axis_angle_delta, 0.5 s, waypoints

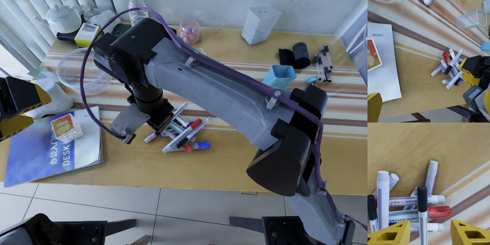R 274 80 110, 1 7 -100, 66 75 6, 34. L 247 302 217, 50 -52 -70, 13 -75 65, 93. Camera 56 10 545, 43 -2 -90, -2 -100 1

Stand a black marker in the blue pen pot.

right position: 0.0 -1.0 -0.6; rotation: -0.99 0.14 -0.01 3.8; gripper: 3.3
